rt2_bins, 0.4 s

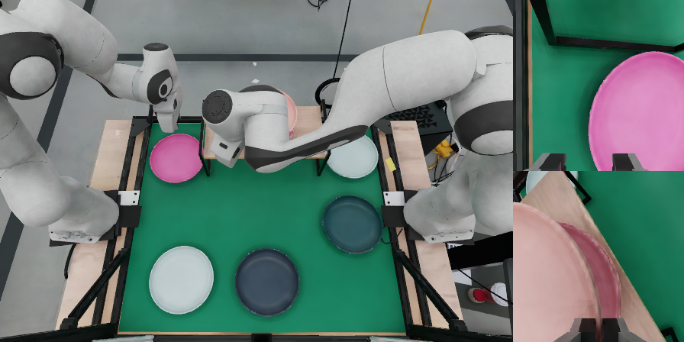R 172 42 246, 29 -19 -94, -80 49 -35, 4. L 325 302 96, -26 1 -97, -97 2 26, 31. Camera -269 16 1007, 40 0 -92, 0 -100 0

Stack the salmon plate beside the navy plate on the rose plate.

0 128 128 128 128 128 128 255 128 128 128 128 128 128 154
